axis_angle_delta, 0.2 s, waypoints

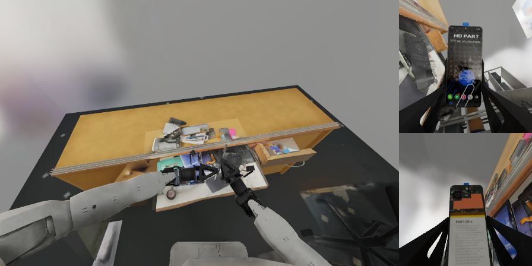R 457 -46 153, 81 52 29, 35 -3 -93, 71. L 421 -9 137, 9 -99 6, -35 3 94, 71. Base. Camera 160 59 727, 63 0 -77, 0 -100 0

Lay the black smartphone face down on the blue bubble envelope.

right position: -0.1 0.1 -0.2; rotation: -0.70 -0.70 0.10 1.3; gripper: 3.1
left position: 0.2 0.0 0.2; rotation: -0.65 0.65 0.40 0.8; gripper: 9.0
